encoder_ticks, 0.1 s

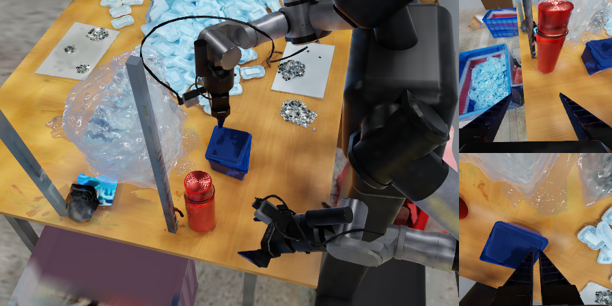R joints -61 -36 47 -82 -62 91 -65, 412 -128 103, 5 9 -99, 41 -91 -6, 12. L joints 49 19 -11 -141 12 29 93, 239 225 107, 79 -12 -59, -16 -99 -1, 103. Camera 147 784 1139, 16 -61 -78, -97 -25 0
1356,1634,2581,1116,1343,3078,1305,12,2609,2263,1922,447,2180,2372,3111,103

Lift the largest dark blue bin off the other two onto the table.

1357,1652,2578,1113,1372,3097,1470,12,2609,2263,1922,447,2180,2372,3111,103
